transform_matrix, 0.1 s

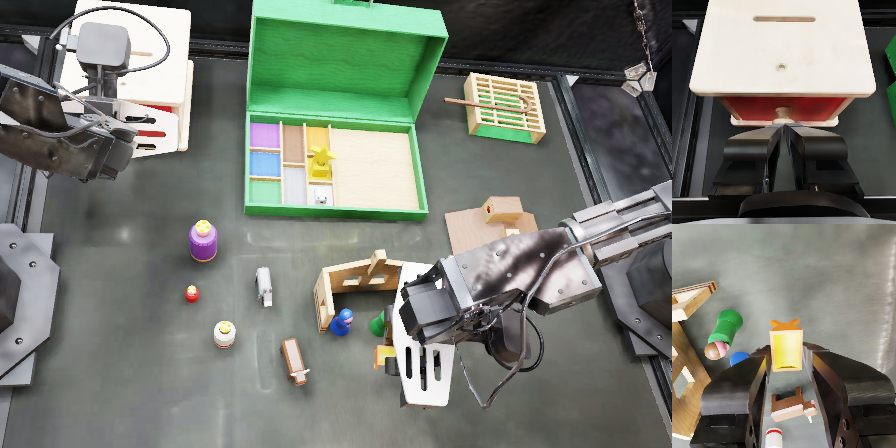R -91 -19 63, 1 -1 -100, -99 13 -1, 23. L 210 301 86, 70 -2 -71, -3 -100 1, 0. Camera -260 191 700, 46 -21 -86, -10 -98 19
right matrix: -0.133 -0.991 0.008 -0.091 -0.991 0.133 -0.008 -0.019 0.007 -0.009 -1.000 0.063; gripper: 0.023
left matrix: 0.710 -0.026 0.703 0.210 -0.014 -1.000 -0.022 0.301 0.704 0.006 -0.711 0.086; gripper: 0.000

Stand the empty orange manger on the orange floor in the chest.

right matrix: -0.209 -0.978 0.008 -0.074 -0.978 0.209 0.001 -0.033 -0.003 -0.008 -1.000 0.093; gripper: 0.011
left matrix: 0.708 -0.032 0.705 0.230 -0.018 -0.999 -0.028 0.300 0.706 0.007 -0.708 0.085
